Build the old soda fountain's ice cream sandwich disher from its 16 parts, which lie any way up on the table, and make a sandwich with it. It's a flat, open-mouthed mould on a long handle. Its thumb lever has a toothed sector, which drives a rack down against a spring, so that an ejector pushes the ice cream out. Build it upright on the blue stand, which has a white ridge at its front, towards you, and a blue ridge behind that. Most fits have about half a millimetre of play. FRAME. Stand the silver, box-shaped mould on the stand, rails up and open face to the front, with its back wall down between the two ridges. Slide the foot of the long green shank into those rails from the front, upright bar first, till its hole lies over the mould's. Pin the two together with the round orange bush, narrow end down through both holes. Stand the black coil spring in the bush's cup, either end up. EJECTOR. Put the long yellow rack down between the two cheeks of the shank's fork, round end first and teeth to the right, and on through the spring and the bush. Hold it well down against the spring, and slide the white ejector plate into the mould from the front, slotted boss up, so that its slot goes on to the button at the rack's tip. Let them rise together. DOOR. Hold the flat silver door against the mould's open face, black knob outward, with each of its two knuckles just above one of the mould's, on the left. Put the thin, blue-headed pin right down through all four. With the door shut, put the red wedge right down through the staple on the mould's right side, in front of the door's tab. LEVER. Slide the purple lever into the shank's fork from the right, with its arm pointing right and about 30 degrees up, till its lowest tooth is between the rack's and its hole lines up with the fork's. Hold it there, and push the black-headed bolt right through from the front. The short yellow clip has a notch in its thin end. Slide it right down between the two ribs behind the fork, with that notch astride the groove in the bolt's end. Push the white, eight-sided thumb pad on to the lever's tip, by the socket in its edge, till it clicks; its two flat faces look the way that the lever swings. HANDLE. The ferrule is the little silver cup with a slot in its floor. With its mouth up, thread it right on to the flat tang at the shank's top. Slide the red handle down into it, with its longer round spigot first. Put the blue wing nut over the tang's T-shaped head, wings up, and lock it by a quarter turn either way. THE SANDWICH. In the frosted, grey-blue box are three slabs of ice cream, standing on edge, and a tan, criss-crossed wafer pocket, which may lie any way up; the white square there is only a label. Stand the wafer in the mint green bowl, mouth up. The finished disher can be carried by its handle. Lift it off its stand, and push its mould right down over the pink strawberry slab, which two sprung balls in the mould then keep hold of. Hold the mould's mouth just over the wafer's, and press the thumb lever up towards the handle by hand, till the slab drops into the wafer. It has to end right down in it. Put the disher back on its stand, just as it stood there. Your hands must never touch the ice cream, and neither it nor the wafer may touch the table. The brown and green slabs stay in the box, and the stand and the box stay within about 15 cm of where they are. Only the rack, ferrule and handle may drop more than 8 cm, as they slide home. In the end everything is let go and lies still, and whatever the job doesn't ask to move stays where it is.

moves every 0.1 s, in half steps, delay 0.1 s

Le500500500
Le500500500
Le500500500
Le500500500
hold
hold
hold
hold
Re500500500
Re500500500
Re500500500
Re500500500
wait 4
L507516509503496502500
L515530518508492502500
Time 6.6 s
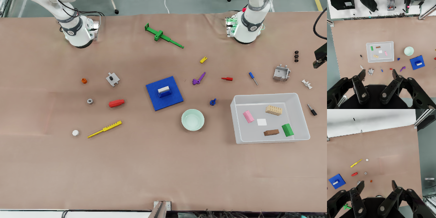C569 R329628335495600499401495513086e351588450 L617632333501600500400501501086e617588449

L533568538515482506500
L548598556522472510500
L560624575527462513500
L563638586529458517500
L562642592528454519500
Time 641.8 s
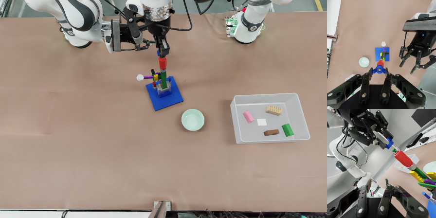C569 R486669398600503491491574433046e359586466 L490655367500600500465500594042e582599441

L507516504500500500490
L507514504
L509512505
L510510506
L510508506
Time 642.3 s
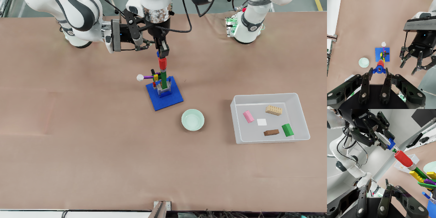C569 R486669398600503491491574433046e359586466 L489656367500600500465501594042e582599442

L510508506
L510508506
L510508506
L510508506
L510506506
L509502505
L507500504
hold
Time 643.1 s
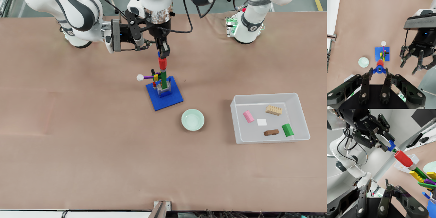C569 R486669398600503491491574433046e359586466 L491657368501600500465500594042e583598442

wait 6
L499502497
hold
L499504497
L499508497
L499508497
L499508497
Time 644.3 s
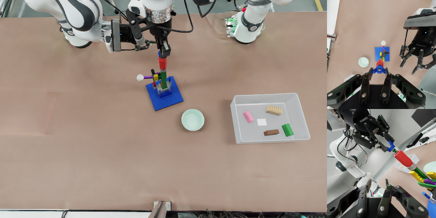C569 R486669398600503491491574433046e359586466 L491658368500600500466500594042e584598443

L499506497
L499504497
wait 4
L498504499
L498506499
L498510499
L499514502
L499516502
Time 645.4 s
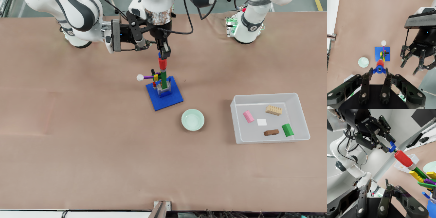C569 R486669398600504491491574433046e359586466 L491659368500600500465501594042e584598443

L499516502
L499514502
L499514502
L499512502
L501510503
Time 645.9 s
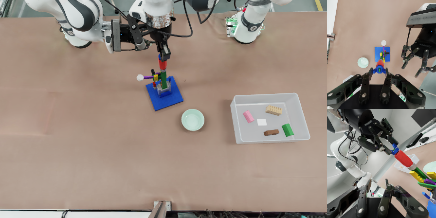C569 R486669398600503491491574433046e359586466 L491662368501600500465501594042e584598443

L501506503
L501504503
L501504503
L501504503
L502504504
L502504504
L502504504
L502504504
L502504504
L502504504
L501504503
L501504503
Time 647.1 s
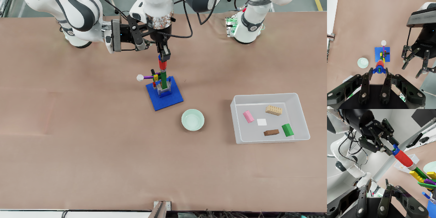C569 R486669397600503491491574433046e359586466 L491663368500600499465501594041e584597443

hold
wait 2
L499504502499492502490
L499504502499484502490
L501504503499472502490
L501504503500462500490
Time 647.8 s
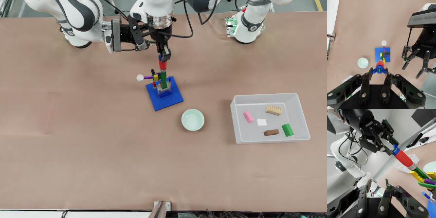C569 R486669397600503491491574433046e359586466 L491663367500600499461501592041e584597443

L498504503500450500490
L497504505502440501490
L497504505502434501490
L497504505502430501490
L497504505502428501490
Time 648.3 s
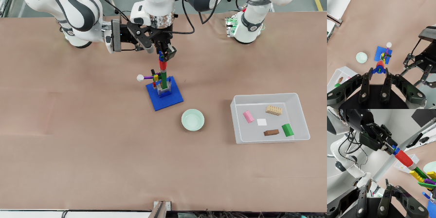C569 R486669397600503491491574433046e359586466 L491663367500600498433502574041e584597444

L496504507502428501490
L496504507502428501490
L495504509502428501490
L495504509502430501490
L495504509503430502490
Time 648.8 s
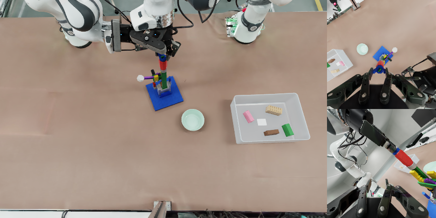C569 R486669397600503491491574433046e359586466 L491663367501600497408502538041e584597445

L496504507503428502490
L496504507503428502490
L496504507503426502490
L495504509503426502490
L494504506505434503490
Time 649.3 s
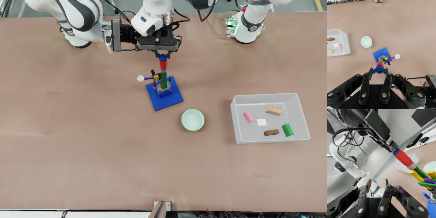C569 R486669397600503491491574433046e359586466 L491663367501600496400501496041e584597445

L494504506506440501490
L494504506506452501490
L493504508506460501490
L492504509506472501490
L492504509506482501490
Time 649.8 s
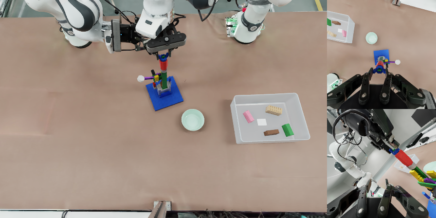C569 R486669397600503491491574433046e359586466 L491663367502600496405500470041e583597446

L492504509506488501490
L491504511506490501490
L491504511506492501490
L491504511506492501490
L491504511506492501490
L491504511506492501490
L491504511506492501490
L491504511506492501490
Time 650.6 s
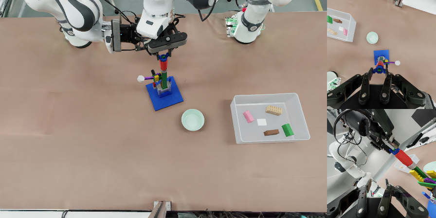C569 R486669398600503491491574433046e359586466 L491663367501600496405500468042e583597446

L492504509506494501490
L493504508505496499490
L495504504
L496504502
L495504501
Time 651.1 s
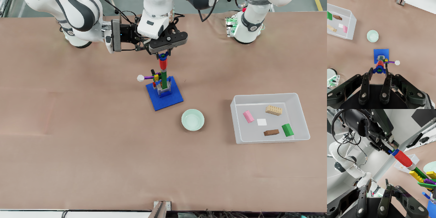C569 R486669398600503491491574433046e359586466 L491663368501600498406500465042e583597446

L495504501
L495504501
L495504501
L495504501
L494504499
L492504498
L492504498
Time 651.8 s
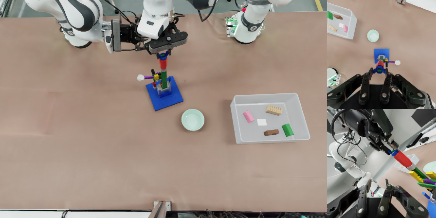C569 R486669398600503491491574433046e359586466 L491663368501600498406501465042e583597446

L494504499
L496502500
L496502500
L496502500
L498502499500500500514
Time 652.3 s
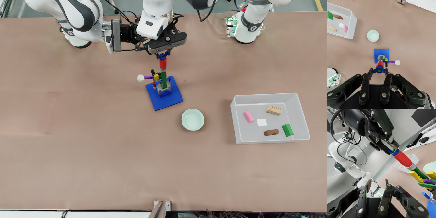C569 R486669398600503491491574433046e359586466 L491663368501600499406501465042e582597445

L500502500500500500514
L500502500500500500514
L498500499500500500511
L497494498
L497486498
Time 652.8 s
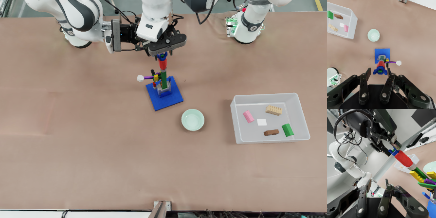C569 R486669398600503491491574433046e359586466 L491665368503600500406503465055e582598445

L497482498
L497480498
L497480498
L497480498
L497482498
L497486501
L499490502
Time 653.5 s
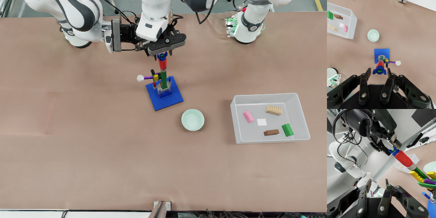C569 R486669398600503491491574433046e359586466 L491664368502600499406502465055e582598445

L501496503
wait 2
L502492501
L502486501
L506472501
L513460501502504501500
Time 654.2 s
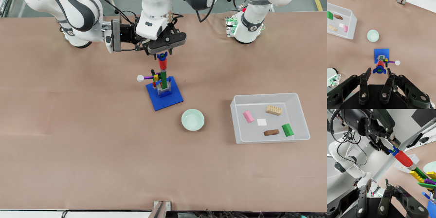C569 R486669398600503491491574433046e359586466 L490662368501600498406501465055e582597445

L532456498504508500500
L548458493506514501500
L564470489507520500500
L576482489509524501500
L582494490511524502506
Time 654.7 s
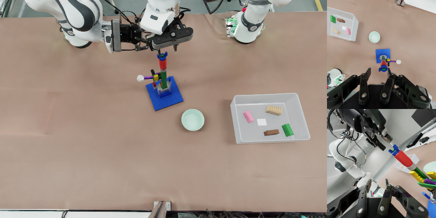C569 R486669398600503491491574433046e359586466 L497655366502600500404502471055e585596446

L586506495512524500506
L593514499513524501508
L597518501513526501500
L611526500513530501506
L626534502515532502505
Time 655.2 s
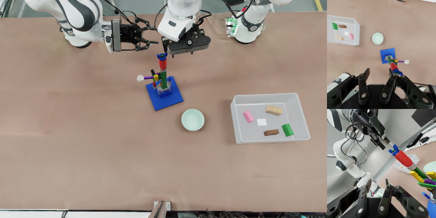C569 R486669398600503491491574433046e359586466 L513656363502600507401503484064e592593446

L648548501517536503509
L663560503519540504505
L675574503519542504509
L675584503518542506505
L671594501515540506509
